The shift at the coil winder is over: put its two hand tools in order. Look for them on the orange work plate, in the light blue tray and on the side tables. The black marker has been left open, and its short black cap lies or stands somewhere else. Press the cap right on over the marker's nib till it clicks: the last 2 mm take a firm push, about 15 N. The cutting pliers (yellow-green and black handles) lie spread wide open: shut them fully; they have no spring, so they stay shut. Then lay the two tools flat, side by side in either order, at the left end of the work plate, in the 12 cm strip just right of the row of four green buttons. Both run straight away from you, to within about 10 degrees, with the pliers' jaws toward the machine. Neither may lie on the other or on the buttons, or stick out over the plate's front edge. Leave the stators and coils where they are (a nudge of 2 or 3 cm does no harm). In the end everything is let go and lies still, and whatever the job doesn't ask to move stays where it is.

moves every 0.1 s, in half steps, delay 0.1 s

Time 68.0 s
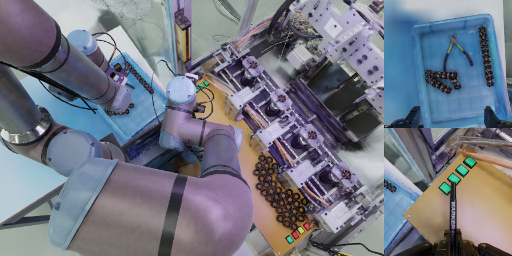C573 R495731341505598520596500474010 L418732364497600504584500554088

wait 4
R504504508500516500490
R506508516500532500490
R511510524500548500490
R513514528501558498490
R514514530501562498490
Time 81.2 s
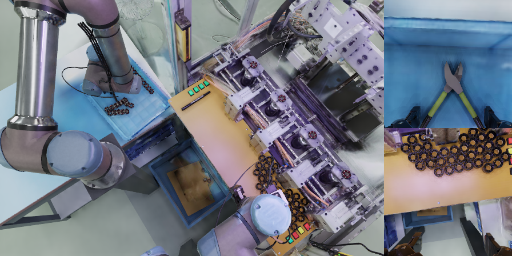C573 R537709249500600500542500409088 L404796394500600500572500570087

L500502500
L500498500500502500492
L500496500501502498492
L500494500500502500488
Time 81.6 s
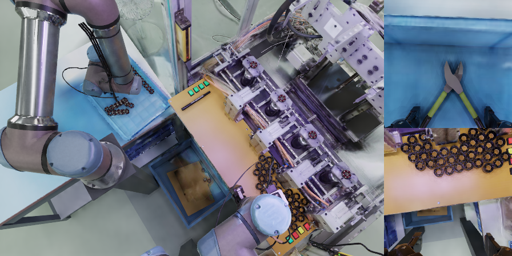C573 R537709249500600500542500409088 L404797394500600500572500570087

L500492500501500498488
L500492500500500500487
L500490500500500500491
L500490500500500500487
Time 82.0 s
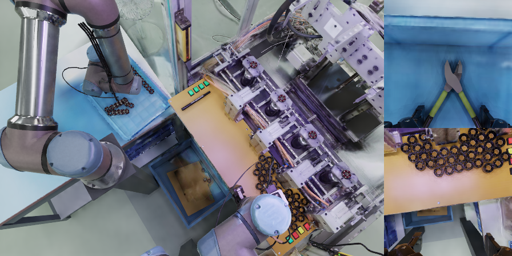C573 R537709249500600500542500409088 L405796394500600500572500569076

L500490500500500500488
L499492497500500500483
L501492498500500500486
L501492498500500500480
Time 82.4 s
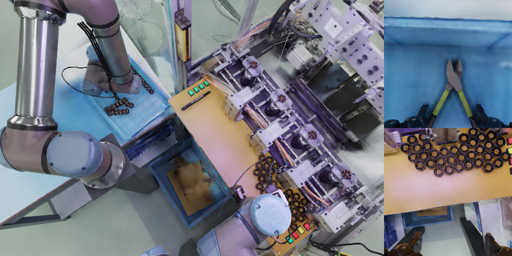C573 R537709249500600500542500409088 L405796394500600500572500569066

L500492500500500500482
L500492500500500500476
L500494500500500500480
L498496499500500500484
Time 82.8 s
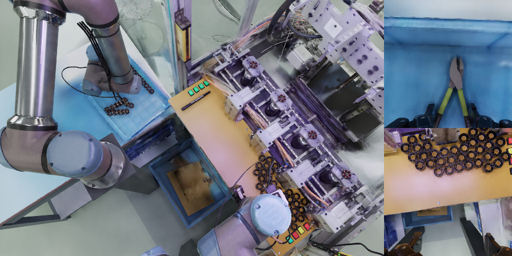C573 R537709249500600500542500409088 L405795394500600500572500569049

L498496499500500500489
L497498498500500500495
L498498496
hold
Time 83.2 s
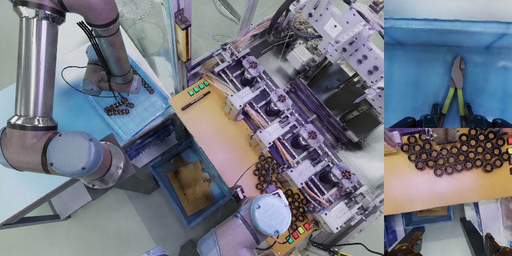C573 R537709249500600500542500409088 L405795394500600500572500569039

hold
hold
hold
hold
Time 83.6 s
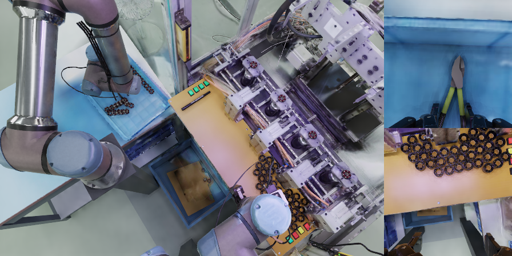C573 R537709249500600500542500409088 L405794393500600500572500569039

hold
L501500503500500500462
hold
hold
hold
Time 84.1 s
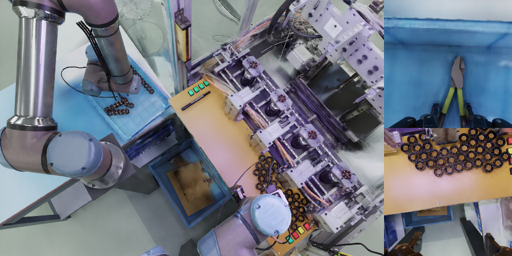C573 R537709249500600500542500409088 L405794394500600500572500569039

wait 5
L500492500
L500482500
L500472500
L501466498
L501464498
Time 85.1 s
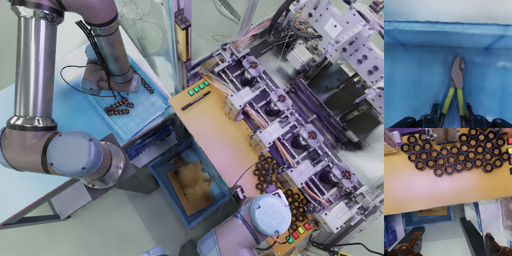C573 R537709249500600500542500409088 L405793394500600500572500569039

L501462498
L501462498
L500462500
L500462500
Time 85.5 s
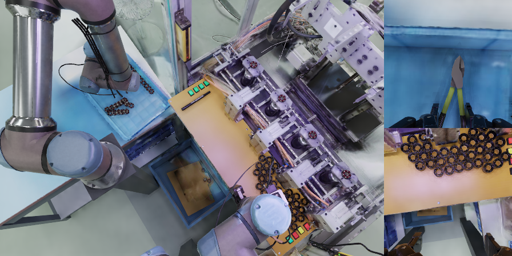C573 R537709249500600500542500409088 L405788394500600500572500569039

L500462500
L499462497
L499462497
L499470497
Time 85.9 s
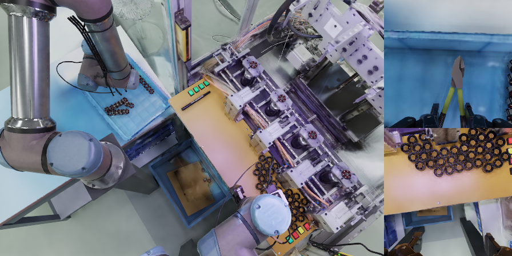C573 R537709249500600500542500409088 L405784394500600500572500569039

L498480499
L500488500
L500494500
hold
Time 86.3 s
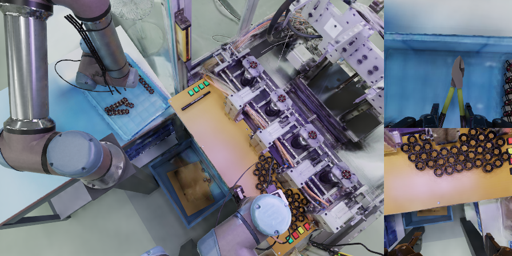C573 R537709249500600500542500409088 L405781394500600500572500569039

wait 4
L509490497500504500490
L537460491500516500490
L576416478500534500490
L617370457500554500490
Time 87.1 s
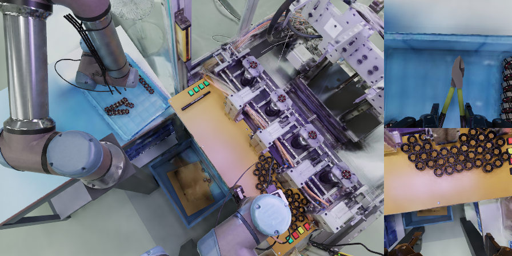C573 R537709249500600500542500409088 L406779393500600500574500568039

L648332428500574500490
L664308392500588500490
L628348404500572500490
L621348378500578500490
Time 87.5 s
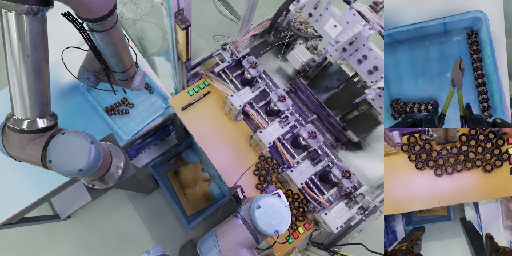C573 R537709249500600500542500409088 L422761386500600500589500545039

L603358357500582500490
L590362337500588500490
L570378331500588500490
L547402344500578500490
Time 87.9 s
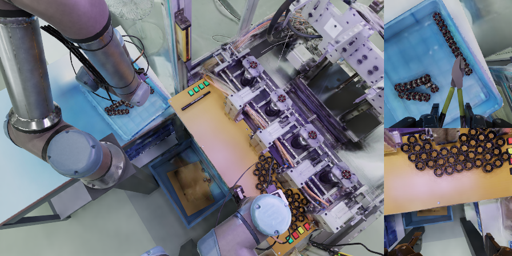C573 R537709249500600500542500409088 L436742370500600500599500513039

L525432378500560500490
L513460418500540500490
L505478453500524500490
L502490475500512500490
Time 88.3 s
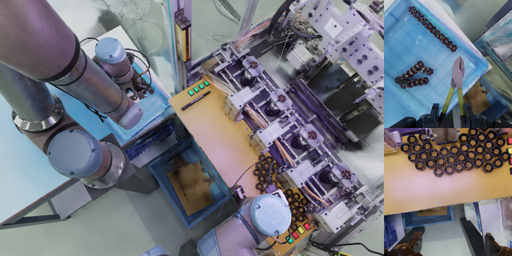C573 R537709249500600500542500409088 L440733355500600500599500486039

L500496488500506500490
L501498496
hold
hold
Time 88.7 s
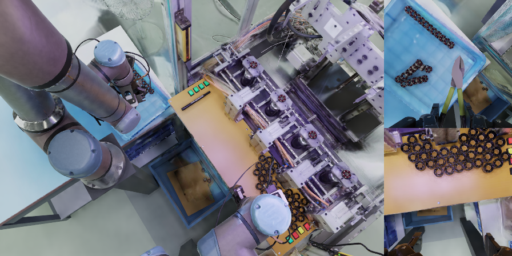C573 R537709249500600500542500409088 L441732352500600500598500483039

L518500502500506500490
L561500509500522500490
L628500512500542500490
L699500506500566500490
L761498485500584500490
